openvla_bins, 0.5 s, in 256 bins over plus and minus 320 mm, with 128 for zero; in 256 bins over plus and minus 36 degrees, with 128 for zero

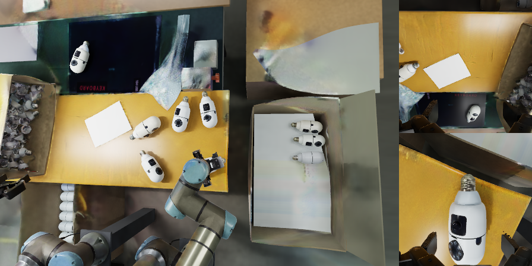R 19 145 1111, 11 9 99, 33 93 -13, 88. L -628 150 912, 18 -40 90, -98 0 20, 88. Camera 1192, -19 -6 -98

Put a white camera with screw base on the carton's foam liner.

129 129 136 128 128 128 255 128 128 128 128 128 128 255
